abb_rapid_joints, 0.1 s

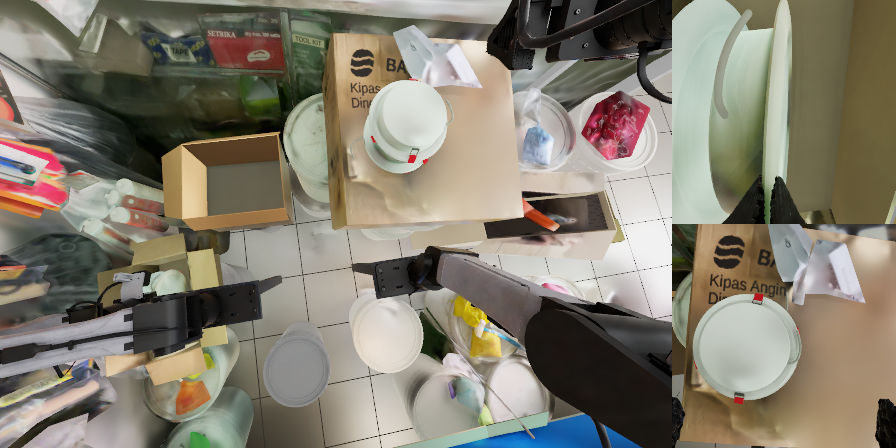R joints -15 75 102 -85 -5 -13, 267 -281 342, 54 -4 -84, -1 -100 4, 94. L joints 90 154 53 10 5 88, 19 491 -255, 9 -3 -100, 3 -100 3, 4. Camera 57 -4 568, 14 -10 -98, -15 -99 8
T_ROB_R: MoveAbsJ [-14.6,74.8,102.4,-85.0,-5.0,-13.2], vmax, fine, tool0;
T_ROB_R: g_MoveTo 94.0;
T_ROB_L: MoveAbsJ [89.6,154.5,53.1,10.3,4.7,88.0], vmax, fine, tool0;
T_ROB_L: g_MoveTo 4.3;

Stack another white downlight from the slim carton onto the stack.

T_ROB_L: MoveAbsJ [89.7,152.7,48.0,14.2,4.7,88.1], vmax, fine, tool0;
T_ROB_L: g_MoveTo 0.0;
